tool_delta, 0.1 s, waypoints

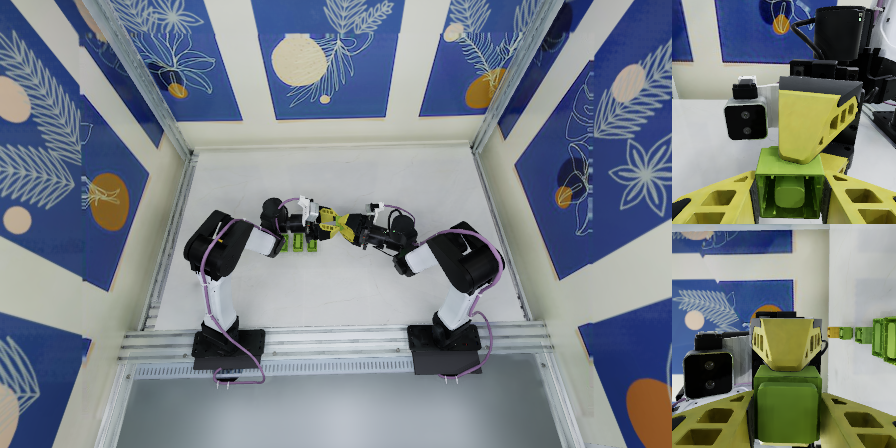R 3 802 467, -94 1 34, 1 100 -2, 31. L -6 801 471, 100 -1 0, 0 -2 -100, 31. Camera 965, -1 86 51, 100 1 0

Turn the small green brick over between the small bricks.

R500500500500499500469 L499500500501500500469
